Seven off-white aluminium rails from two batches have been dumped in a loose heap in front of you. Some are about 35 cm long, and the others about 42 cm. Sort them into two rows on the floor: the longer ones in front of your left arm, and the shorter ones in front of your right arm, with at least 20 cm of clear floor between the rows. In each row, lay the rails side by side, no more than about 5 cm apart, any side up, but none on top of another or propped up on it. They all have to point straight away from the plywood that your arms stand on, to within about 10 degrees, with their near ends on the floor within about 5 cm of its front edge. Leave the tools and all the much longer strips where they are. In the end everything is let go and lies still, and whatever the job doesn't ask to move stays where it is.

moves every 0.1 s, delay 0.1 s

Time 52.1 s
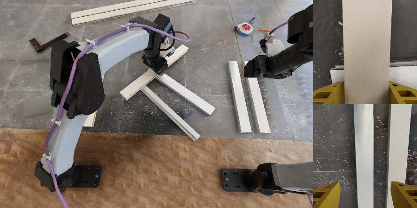C569 R589616322498597526600503496052 L497638345512598515573501432041

L497474497501500500485
L494462492
L489451485
L484440478
L486442480
L491450488503500498490
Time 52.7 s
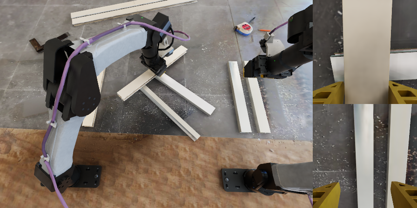C569 R589616322498597526600503496052 L494632341511599512573500432041

L496464494503500498490
L496476495
L496477496
L496477496
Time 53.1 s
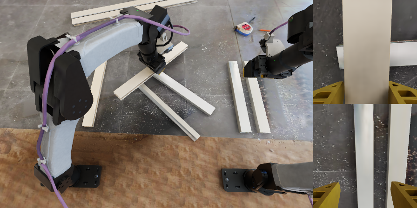C569 R589616322498597526600503496052 L494628340512598514573501432041

L497478496
L498479498503500498490
L499486499
L500495500
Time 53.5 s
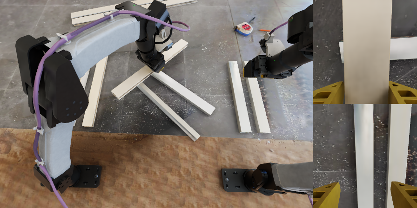C569 R589616322498597526600503496052 L493622339513598516573501432041

L500504501
L500507500
L500507500
L500507500
L500507500
L500506501
L500506500
L500506501
L500506501
L500505501
L500505501
L500505501
L500504501
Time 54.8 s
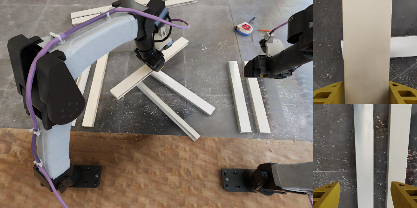C569 R589616322498597526600503496052 L493622339513598516573501432041

L500503501
hold
hold
hold
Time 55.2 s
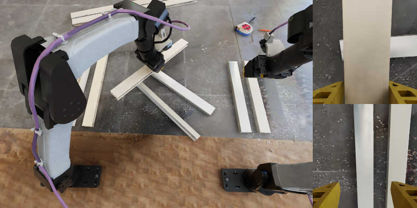C569 R589616322498597526600503496052 L493623339513598515573501432041

R485502496500497500500 L487502499501495499490
R470503493500494500500 L473505497501490499490
R448505485500488500500 L453504493503480497490
R429508480500483500500 L442487499509471493490
R421509478500481500500 L436473509516463491490
